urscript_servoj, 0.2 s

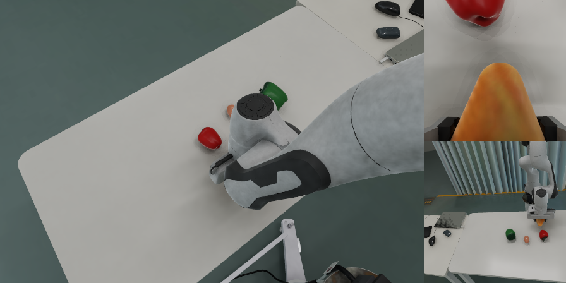R joints 1 21 0 -139 1 158 50, 484 2 51, -3 1 -100, -10 -99 0, 66. Camera 320 251 755, 35 -30 -89, -65 -76 0
servoj([0.0122, 0.3663, -0.0083, -2.4187, 0.0169, 2.7534, 0.8788])
rq_move(38)

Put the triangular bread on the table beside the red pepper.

servoj([0.0145, 0.4204, -0.0153, -2.3912, 0.0095, 2.8067, 0.8817])
rq_move(37)
